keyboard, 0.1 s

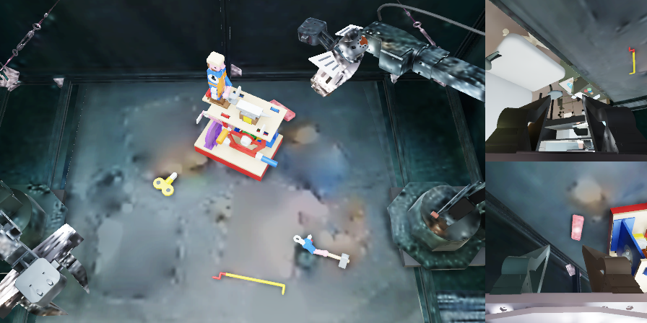R 190 796 606, -26 94 22, -61 2 -79, 43. L -265 721 118, 48 78 -41, 63 2 78, 40. Camera 961, 1 89 45, 100 -1 0

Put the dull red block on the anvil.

R> a7 f10 w2 k1 L> x1
